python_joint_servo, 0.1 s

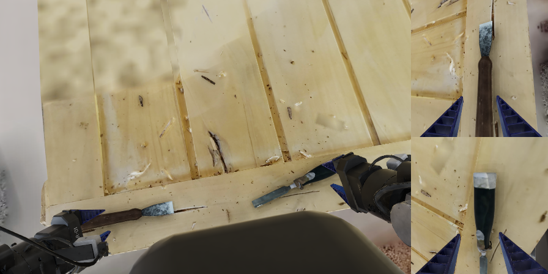R joints 19 -22 -25 -145 -45 93 -14, 249 -314 66, 47 7 -88, -84 -26 -47, 54. L joints 28 84 -11 -137 69 20 153, 238 206 59, 37 -58 -72, -90 -4 -43, 49. Camera 138 -3 805, 32 -6 -94, -18 -98 0
right.servo_j([0.329, -0.388, -0.430, -2.538, -0.788, 1.620, -0.250])
right.gripper.move(0.054)
left.servo_j([0.490, 1.469, -0.195, -2.391, 1.198, 0.343, 2.673])
left.gripper.move(0.049)

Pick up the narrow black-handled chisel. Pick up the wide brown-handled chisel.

right.servo_j([0.346, -0.394, -0.437, -2.534, -0.805, 1.620, -0.208])
left.servo_j([0.472, 1.498, -0.234, -2.396, 1.176, 0.329, 2.678])
left.gripper.move(0.048)
